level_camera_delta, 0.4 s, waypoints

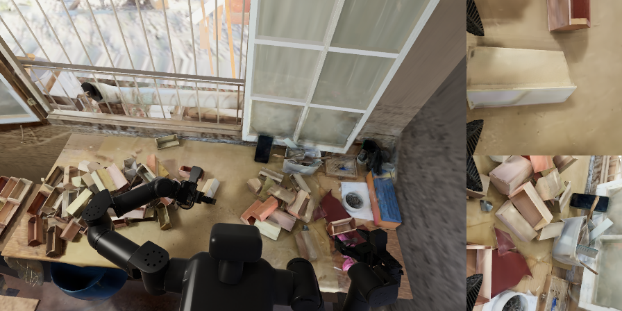R 482 1083 382, -23 59 78, 96 2 27, 95. L -103 1256 603, 31 89 33, 90 -17 -39, 95. Camera 1272, 2 82 57, 100 -3 0

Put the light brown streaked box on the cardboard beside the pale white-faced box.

L485449481500500500499
